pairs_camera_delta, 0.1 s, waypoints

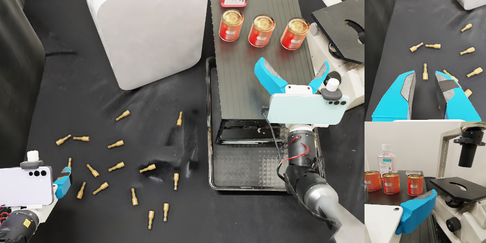R 269 -149 792, 11 -90 41, 99 12 -1, 141. L -309 124 816, -2 -32 95, 100 0 2, 33. Camera 886, 2 -40 -92

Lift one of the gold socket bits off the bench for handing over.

L: position x=+0 y=+10 z=+6 rotation rx=-10.1 ry=+0.1 rz=-0.4 grip=-1
